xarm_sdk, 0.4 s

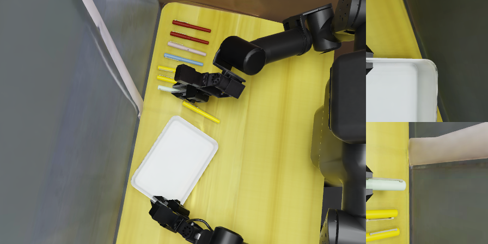R 413 -115 87, 67 -2 -74, -2 -100 0, 13. L 425 239 37, 63 -33 -71, -43 -90 3, 5. Camera 351 188 1194, 3 -18 -98, -99 -15 0
right.set_servo_cartesian([413.1, -114.8, 86.8, 179.7, -42.0, -1.1])
right.set_gripper_position(101)
left.set_servo_cartesian([425.3, 239.2, 36.9, 177.4, -45.1, -23.6])
left.set_gripper_position(40)

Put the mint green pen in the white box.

right.set_servo_cartesian([400.2, -59.7, 103.3, 179.8, -42.3, 1.5])
right.set_gripper_position(0)
left.set_servo_cartesian([425.2, 239.2, 36.9, 177.3, -45.2, -23.6])
left.set_gripper_position(0)
